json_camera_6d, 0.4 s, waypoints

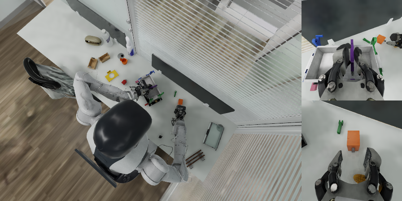R 273 59 1281, 16 -76 64, 98 17 -4, 57. L 6 -109 1157, 85 -38 37, 47 87 -18, 8. Camera 1312, 1 -22 -98
{"right": {"position": [0.273, 0.059, 1.281], "rotation": [0.079, -0.631, -0.771, 0.984, 0.172, -0.040], "gripper": 0.057}, "left": {"position": [0.006, -0.109, 1.157], "rotation": [0.248, -0.324, -0.913, 0.465, 0.867, -0.181], "gripper": 0.008}}

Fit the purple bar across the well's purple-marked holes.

{"right": {"position": [0.273, 0.059, 1.281], "rotation": [0.078, -0.632, -0.771, 0.984, 0.172, -0.040], "gripper": 0.058}, "left": {"position": [0.007, -0.106, 1.164], "rotation": [0.248, -0.324, -0.913, 0.465, 0.867, -0.182], "gripper": 0.000}}
